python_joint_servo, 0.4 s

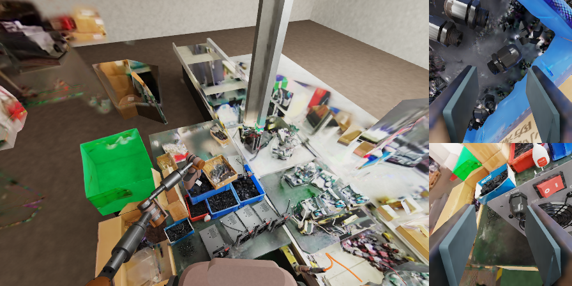R joints 70 -84 -122 -118 21 37 10, 229 4 199, 60 68 -41, 41 -71 -57, 35. L joints -150 -93 146 -43 -45 89 81, 649 221 183, 0 0 -100, -89 46 0, 35. Camera -60 61 1315, 70 3 -71, 5 -100 0
right.servo_j([1.229, -1.467, -2.130, -2.060, 0.369, 0.644, 0.171])
right.gripper.move(0.035)
left.servo_j([-2.625, -1.625, 2.544, -0.742, -0.784, 1.552, 1.405])
left.gripper.move(0.035)

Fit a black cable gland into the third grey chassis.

right.gripper.move(0.034)
left.servo_j([-2.645, -1.634, 2.559, -0.695, -0.808, 1.531, 2.033])
